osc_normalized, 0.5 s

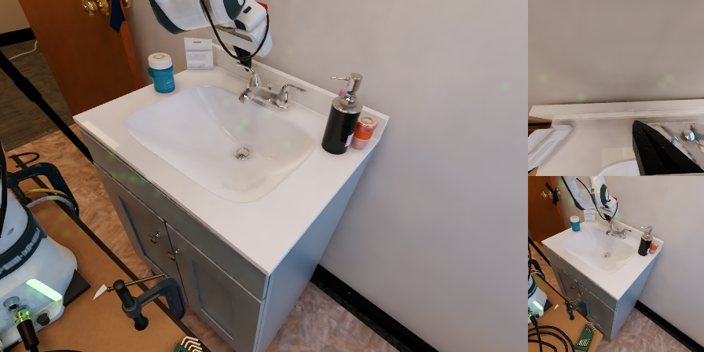R 671 91 59, 42 -1 -91, -3 -100 0, 0. Camera 38 -416 432, 59 38 -71, 60 -79 7

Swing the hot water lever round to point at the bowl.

[-0.206, -0.051, -0.002, 0.000, 0.000, 0.000, 1.00]
